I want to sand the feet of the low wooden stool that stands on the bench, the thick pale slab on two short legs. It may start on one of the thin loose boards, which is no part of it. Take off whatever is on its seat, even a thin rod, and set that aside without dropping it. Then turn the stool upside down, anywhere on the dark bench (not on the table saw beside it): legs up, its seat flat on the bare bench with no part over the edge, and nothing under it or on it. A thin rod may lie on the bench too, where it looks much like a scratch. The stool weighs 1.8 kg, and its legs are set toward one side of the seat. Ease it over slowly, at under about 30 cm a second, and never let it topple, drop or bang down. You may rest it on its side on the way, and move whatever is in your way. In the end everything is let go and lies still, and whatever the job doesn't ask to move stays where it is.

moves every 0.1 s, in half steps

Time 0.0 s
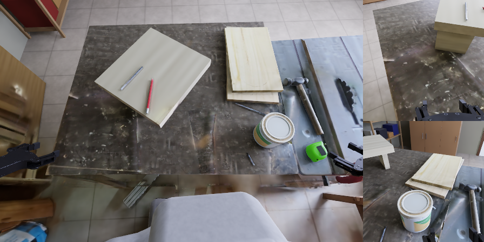C568 R614628279471560574592497539062e600606195 L405627280521581554593499464062e406595202

L505500508e499500506
L519498528500504496500e492498521
L538492559501508494500e484496546
L554484585501510492500e478492566
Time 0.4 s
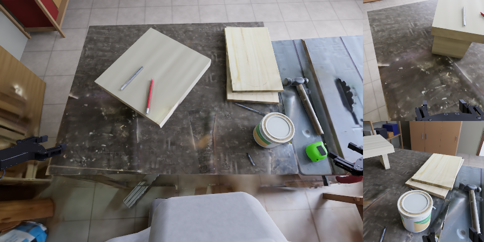C568 R614628279471560574592497539062e600606195 L411627287526581553592495462062e404594208

L572480604501512492500e476484585
L585474613501514494500e479478598
L595468614502514498500e484468610
L601462611500514500500e491458613
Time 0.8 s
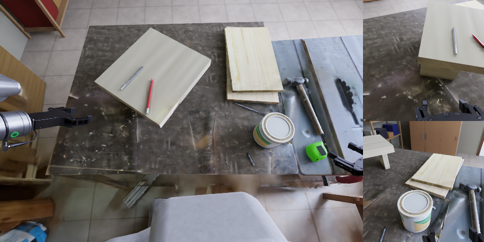C568 R614628279471560574592497539062e600606195 L429624308534581548589489455062e400589227

L602458607502512504500e497448615
L596454600505508508500e506442608
L589452588505506510500e513438597
L578452577507504509500e518434587
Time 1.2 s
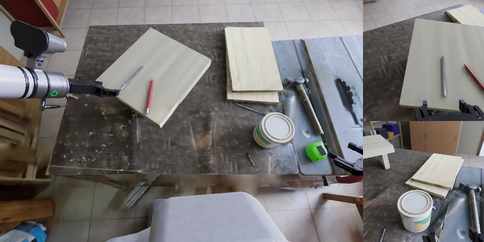C568 R614628279471560574592497539062e600606195 L448617326533582547587493451062e401579247

L566454566509502509500e519438571
L551460553507500509500e519446556
L536464541507500507500e518458541
L521476526506500503500e510474523
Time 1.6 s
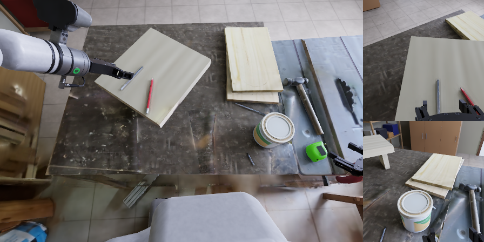C568 R614628279471560574592497539062e600606195 L457610335529582550587499451062e405569257

L507488513e503488508
L500496504
hold
hold
hold
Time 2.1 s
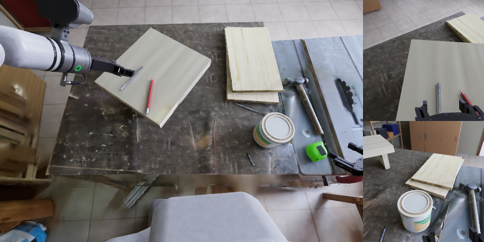C568 R614628279471560574592497539062e600606195 L458610336529581551587500451062e405568258

L505508508500500502460
L509518513500500502460
L511522515500500500471
L511522513500500498490
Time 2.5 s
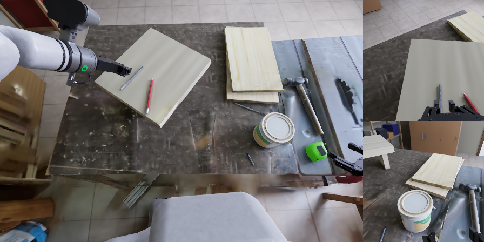C568 R614628279471560574592497539062e600606195 L459613338528581551587501452022e406570259

L509520511
L507516509
L507516507
L507514507
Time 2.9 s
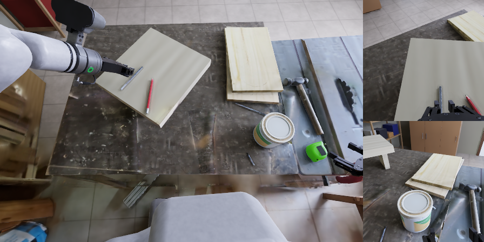C568 R614628279471560574592497539062e600606195 L460616340528581551587500452021e408572260

L509514507
L507512509
L507512507
L505510506
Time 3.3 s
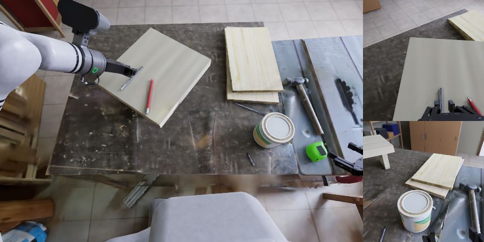C568 R614628279471560574592497539062e600606195 L461618341528581551587500452021e409573260

L504508504
L502508504
L502508504
L502508502
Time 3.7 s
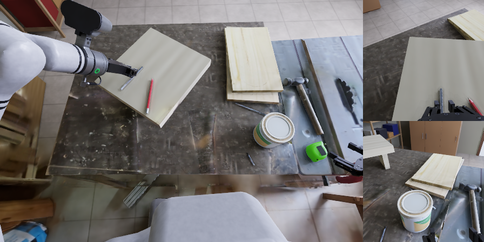C568 R614628279471560574592497539062e600606195 L462620342528581551587500451021e409574261

L502510502
L502510502
L500510502
L500510502
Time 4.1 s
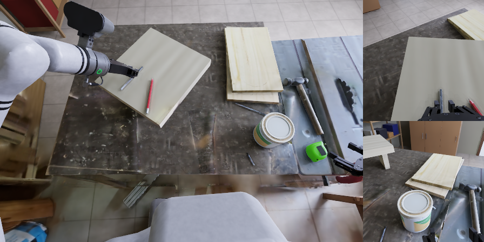C568 R614628279471560574592497539062e600606195 L463621343528581551587500451021e410574261

L498510500
L498510500
L498510500
L500510500
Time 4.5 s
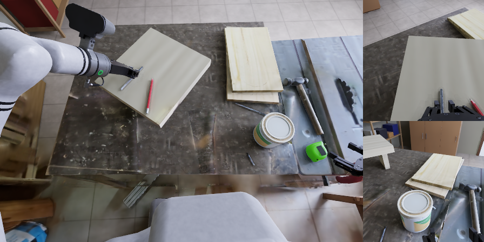C568 R614628279471560574592497539062e600606195 L463622343528581551587500451021e410575261

L498512500
L498512500
L498508500
L498504500
